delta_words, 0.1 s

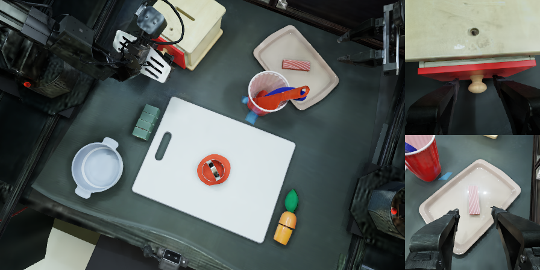R 343 579 294, -81 57 9, 11 1 99, 37. L -94 635 311, 40 75 53, 80 0 -60, 43. Camera 697, 1 99 15, 100 -1 0

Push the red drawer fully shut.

R right 0 tipaway 0 open 1 L right 9 up 3 away 10 tipaway 1 tipright 1
